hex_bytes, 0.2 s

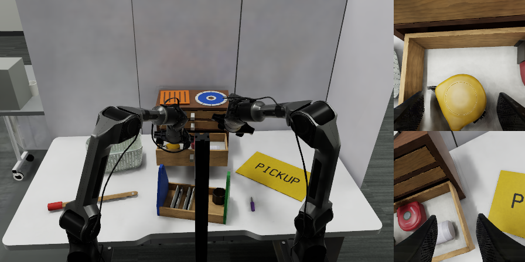R 122 659 1055, 3 70 71, 93 25 -28, 40. L -88 761 1099, -9 86 49, 99 12 -3, 74. Camera 870, 0 54 84, 100 0 0

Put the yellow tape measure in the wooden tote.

80080080080080080098C7F87F4868800800800411
